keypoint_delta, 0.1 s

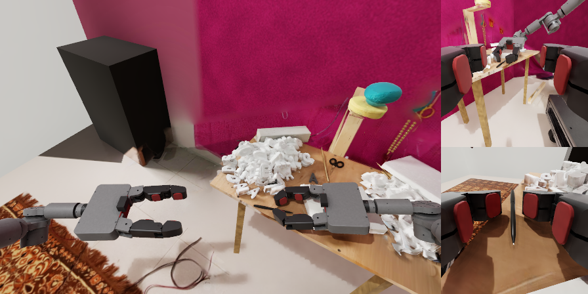R 210 694 460, -92 33 23, 24 1 97, 16. L -128 590 378, 100 1 2, 2 4 -100, 106. Base. Camera 718, 0 65 76, 100 0 0

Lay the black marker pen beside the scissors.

R499491500493500471506500527 L500500500500500501500500501 B500500500
